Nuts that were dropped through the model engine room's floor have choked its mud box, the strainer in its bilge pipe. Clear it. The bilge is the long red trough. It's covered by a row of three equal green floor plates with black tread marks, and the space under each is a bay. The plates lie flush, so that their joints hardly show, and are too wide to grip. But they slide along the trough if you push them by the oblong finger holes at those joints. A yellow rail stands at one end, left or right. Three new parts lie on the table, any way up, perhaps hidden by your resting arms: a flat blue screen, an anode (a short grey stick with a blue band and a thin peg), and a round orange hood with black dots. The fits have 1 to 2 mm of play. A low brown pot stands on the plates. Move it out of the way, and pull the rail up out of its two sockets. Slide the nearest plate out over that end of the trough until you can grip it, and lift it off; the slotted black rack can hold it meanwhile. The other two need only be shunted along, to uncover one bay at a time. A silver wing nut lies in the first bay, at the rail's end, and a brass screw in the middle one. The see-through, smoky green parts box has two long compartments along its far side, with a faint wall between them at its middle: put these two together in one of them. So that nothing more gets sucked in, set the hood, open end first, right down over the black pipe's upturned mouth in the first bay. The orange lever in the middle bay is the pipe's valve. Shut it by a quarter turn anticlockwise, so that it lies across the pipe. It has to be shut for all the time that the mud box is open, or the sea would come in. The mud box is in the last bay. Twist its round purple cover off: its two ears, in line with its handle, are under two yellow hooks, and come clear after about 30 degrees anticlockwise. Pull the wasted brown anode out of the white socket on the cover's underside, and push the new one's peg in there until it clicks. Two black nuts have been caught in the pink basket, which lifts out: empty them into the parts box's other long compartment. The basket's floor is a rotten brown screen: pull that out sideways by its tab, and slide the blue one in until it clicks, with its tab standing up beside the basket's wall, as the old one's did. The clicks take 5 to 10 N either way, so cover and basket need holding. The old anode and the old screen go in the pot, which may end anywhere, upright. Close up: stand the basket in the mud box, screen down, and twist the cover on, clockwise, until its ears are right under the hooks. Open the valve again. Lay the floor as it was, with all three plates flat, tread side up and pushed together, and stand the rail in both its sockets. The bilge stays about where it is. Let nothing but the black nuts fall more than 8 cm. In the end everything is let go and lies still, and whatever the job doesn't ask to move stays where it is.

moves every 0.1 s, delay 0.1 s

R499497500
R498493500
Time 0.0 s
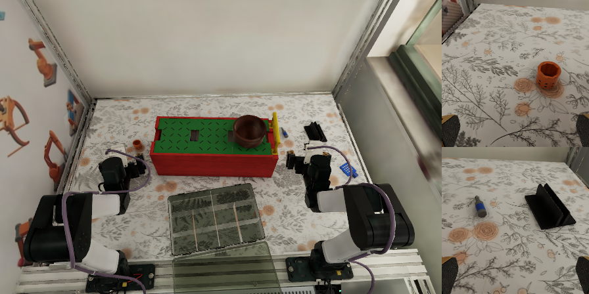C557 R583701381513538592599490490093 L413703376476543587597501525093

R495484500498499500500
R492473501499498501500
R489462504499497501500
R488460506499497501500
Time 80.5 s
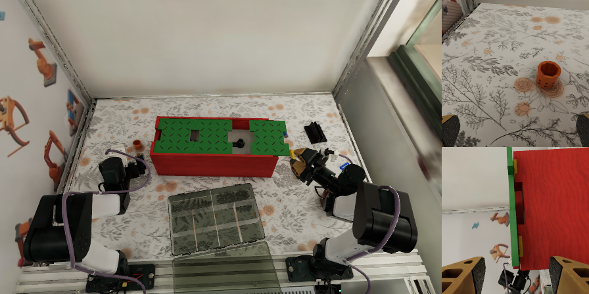C557 R562683366427503568499600495050 L413703376476543587597501525093

R499493501504499498500
R499493501504499498500
R499493501504499498500
R499493501504499498500
R497494503504499498500
R496494505504498498500
R493496509504498498500
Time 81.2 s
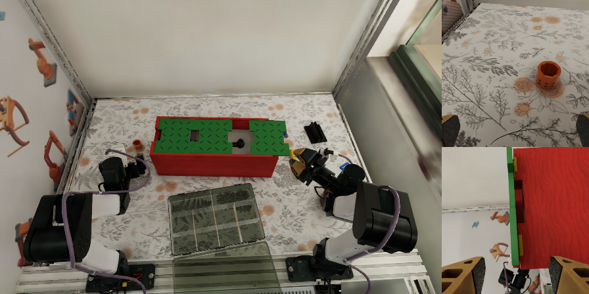C557 R561683366426503567499600495050 L413703376476543587597501525093

R492497513504499498500
R493499513503500499500
R496498513504501499500
R498495514505503498500
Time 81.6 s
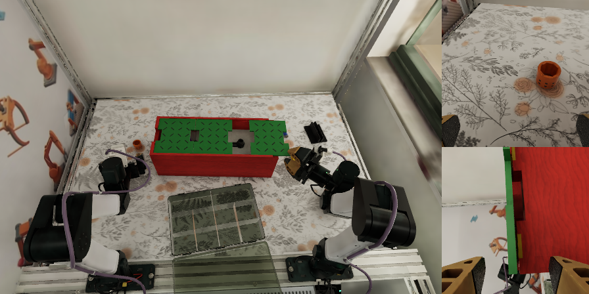C557 R557683367423503563499600494050 L413703376476543587597501525093

R498494514505503498500
R498494514505503498500
R500496513504503499500
R500497513504504499500
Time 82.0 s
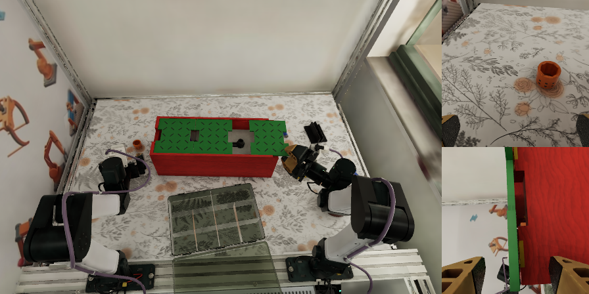C557 R555683369422503563500600495050 L413703376476543587597501525093

R500496512504504499500
R501494511504503499500
R503494510505503499500
R505495509504503499500
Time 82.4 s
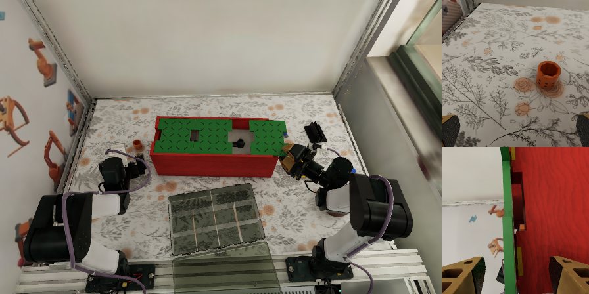C557 R553683370423503563500600495050 L413703376476543587597501525093

R504496507504503499500
R504495507504503499500
R504495507504503499500
R504495507504503499500
R504495506504503499500
R504495506504503499500
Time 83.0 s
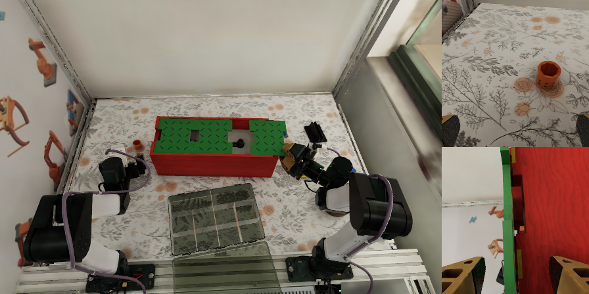C557 R554683371423503564500600495050 L413703376476543587597501525093

R503495506503502499500
R503496505503502499500
R503496505503502499500
R502497504503502499500
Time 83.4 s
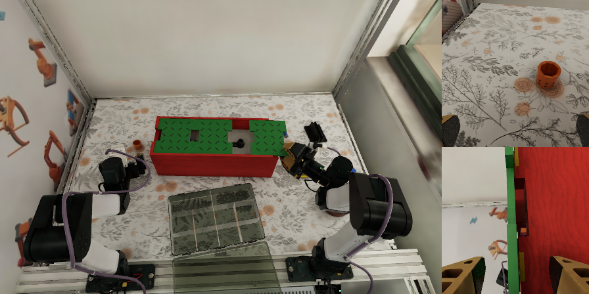C557 R554683371423502564500600496050 L413703376476543587597501525093

R502497504503502499500
R502497504503501499500
R502497504
R502497504
R502497503503501499500
R502497503503501499500
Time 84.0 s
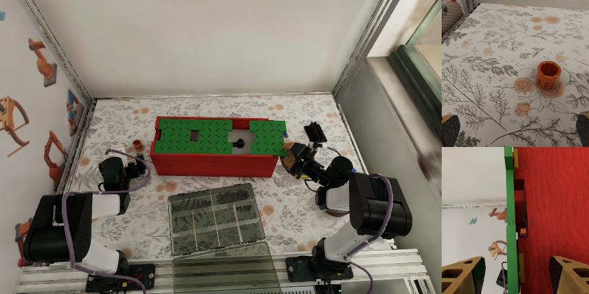C557 R554683371424502565500600496050 L413703376476543587597501525093

R502497503
R502497503
R502498503
R502498502
R502498502
R502498502
R502498502
R502498502
R502498502
R502498502
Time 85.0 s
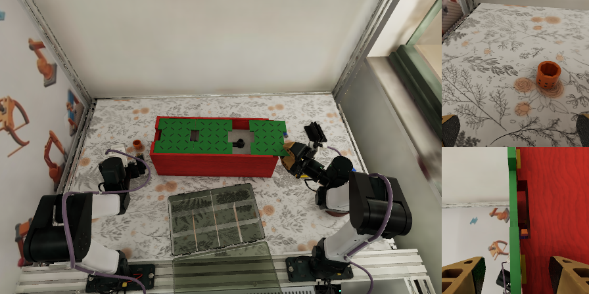C557 R554683372424502565500600497050 L413703376476543587597501525093

R502499502
R502499502
R502500501
R501500501
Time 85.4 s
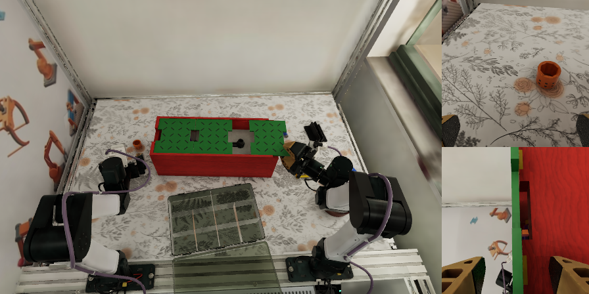C557 R554682372424501565500600498050 L413703376476543587597501525093

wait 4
R501500501500501500460
R501500501500501500460
R501500500500500500469
R500500500500500500488
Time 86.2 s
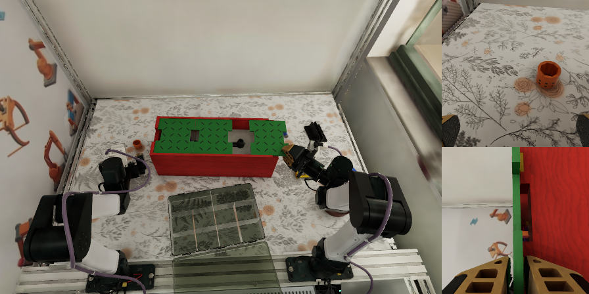C557 R554682372424501565501600499009 L413703376476543587597501525093

R500501500499500500494
R500500500499500500494
R500501500499500500494
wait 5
R500497500
R500493500
R501485500
R501477500
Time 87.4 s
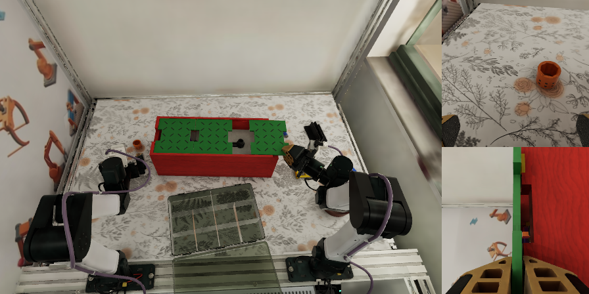C557 R554682372424502565501600498006 L413703376476543587597501525093

R504469502501502497494
R508465504503503495494
R512469506503505492494
R516475508502507490494
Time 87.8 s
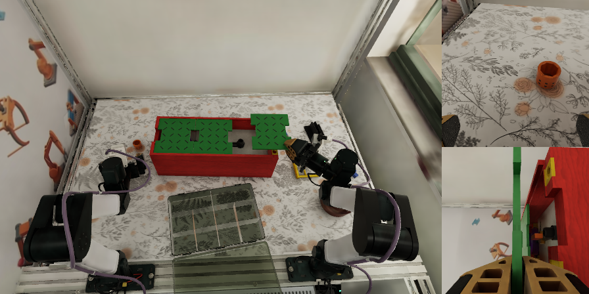C557 R555671374425502566505600503006 L413703376476543587597501525093

R520482510501509488494
R522483511502509486494
R523484511502509484494
R523484511503509482494
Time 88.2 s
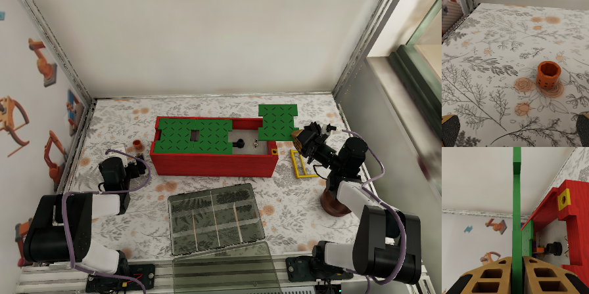C557 R561665378432509573518598504006 L413703376476543587597501525093

R525483511503509480494
R526483511503508478494
R528482511503508475494
R529483511502507473494
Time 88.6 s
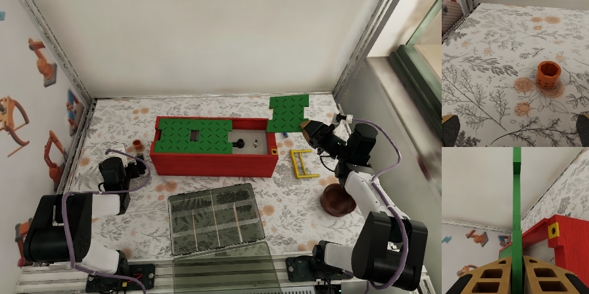C557 R569660384442520579538592505006 L413703376476543587597501525093

R528488511501505472494
R529495511499504472494
R528507511497503474494
R527515510495502475494
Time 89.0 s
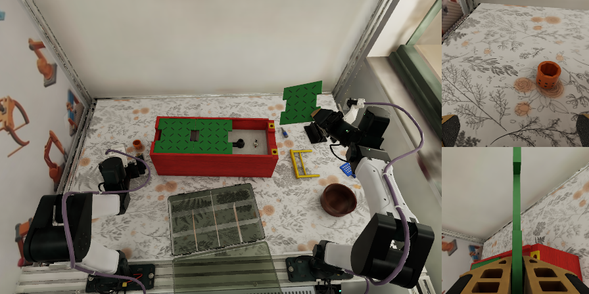C557 R577654389452530583559580506006 L413703376476543587597501525093

R527519510495500475494
R527516511496499473494
R528514512496498473494
R528513512495496472494
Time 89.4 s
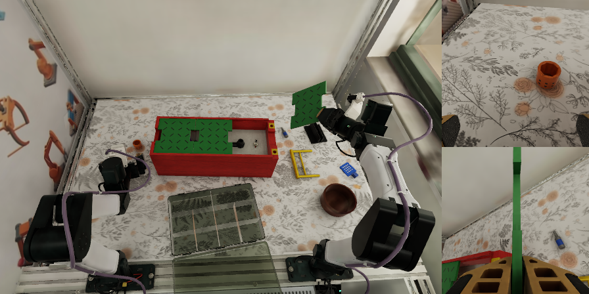C557 R585661393463545581578563501006 L413703376476543587597501525093

R527512511495495473494
R527513510494494475494
R526514509493493475494
R527514510492492476494
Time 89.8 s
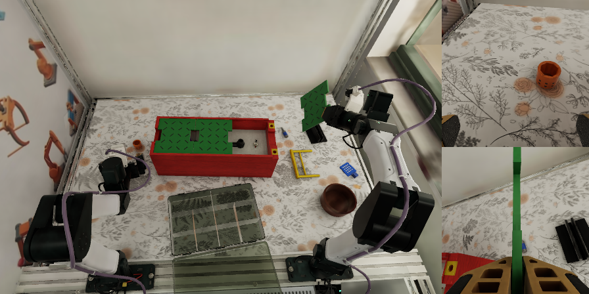C557 R592665398473558577592540502006 L413703376476543587597501525093

R526513510491491476494
R526513509490490477494
R518510503493493484494
R516511501493493486494
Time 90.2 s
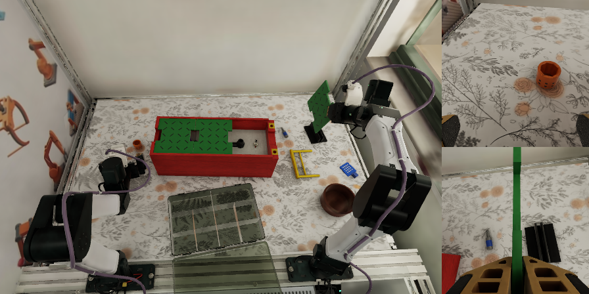C557 R600669403482569570598517508006 L413703376476543587597501525093

R514512500493493489494
R514510504494494489494
R512511503495495492494
R509510500496496495494
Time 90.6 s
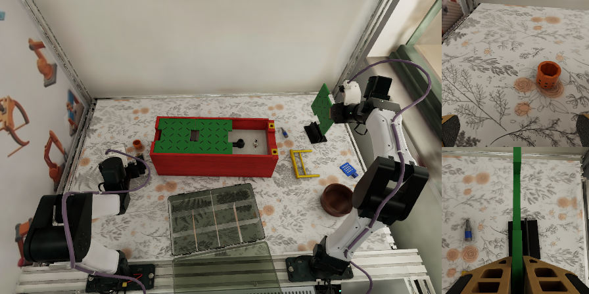C557 R604673405488576564599503515006 L413703376476543587597501525093

R507508500497497497494
R506507501498498498494
R505507501
R504507501
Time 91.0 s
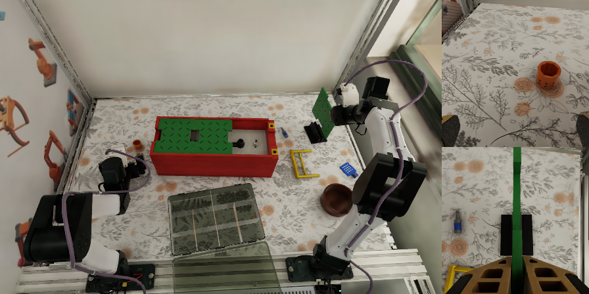C557 R605676405490578561598499518006 L413703376476543587597501525093

R503505501
R502505501
R502505501
R502504501
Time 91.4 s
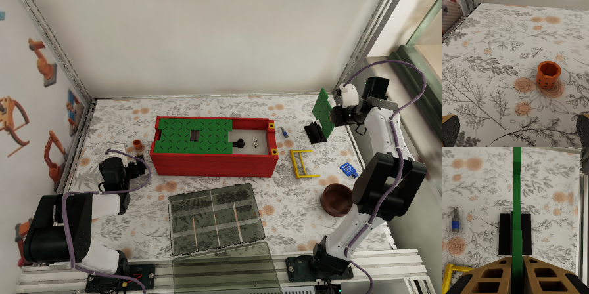C557 R605676405490579561598498518006 L413703376476543587597501525093

R502504501
R502504501
R502505501
R502504501
R501504501
R501504501
R501504501
R500504501
R500504501
R500504501
R500504501
R500504501
R500504501
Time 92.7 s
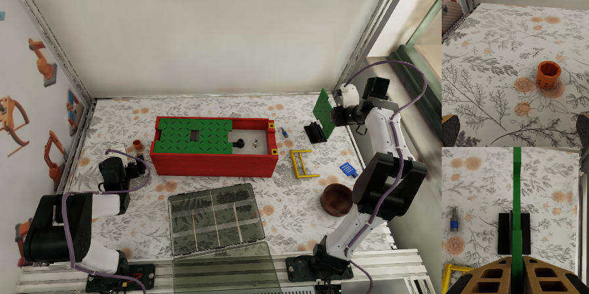C557 R606677405490579561598498518006 L413703376476543587597501525093

R500502502
R499500502
R498498502
R498498502
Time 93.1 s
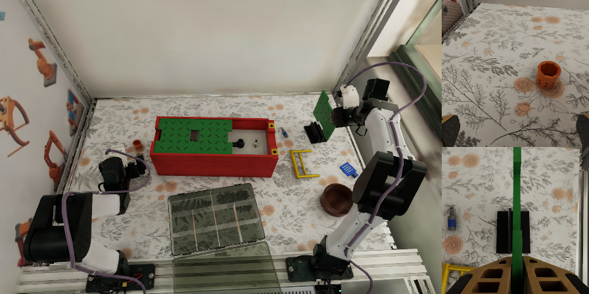C557 R606678405490579560598499518006 L413703376476543587597501525093

R498498502
R498498502
R497498502
R497502501
R497505501
R497507500
R497505500
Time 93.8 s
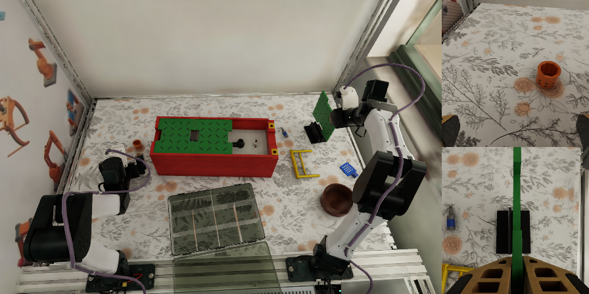C557 R606680404490579560598499518006 L413703376476543587597501525093

R498504501503499500494
R498503502503499500494
R498499502504499500494
R498494503504499500494
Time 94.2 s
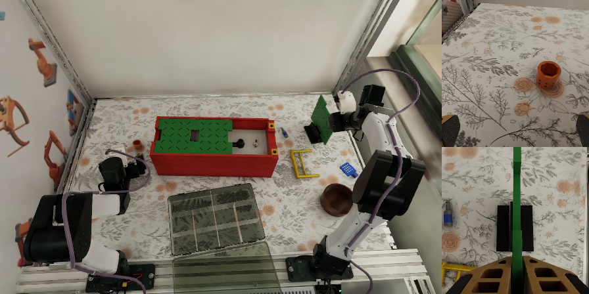C557 R606684404490580559598499518006 L413703376476543587597501525093

R498491503504499500494
R498490502503499500494
R498490502503499500494
R498490502503499500494
